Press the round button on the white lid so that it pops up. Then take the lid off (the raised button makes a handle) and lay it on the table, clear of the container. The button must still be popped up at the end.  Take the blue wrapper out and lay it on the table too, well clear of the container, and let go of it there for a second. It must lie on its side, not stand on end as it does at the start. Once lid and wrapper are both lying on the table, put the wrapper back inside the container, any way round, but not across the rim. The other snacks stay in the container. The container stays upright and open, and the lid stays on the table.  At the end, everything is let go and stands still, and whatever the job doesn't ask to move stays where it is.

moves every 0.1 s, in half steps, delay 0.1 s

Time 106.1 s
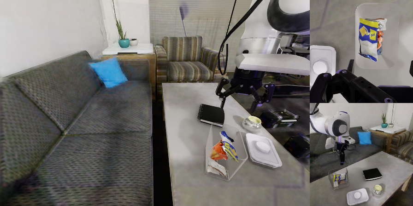C533 R569569337494598483406501534087e619421279

done
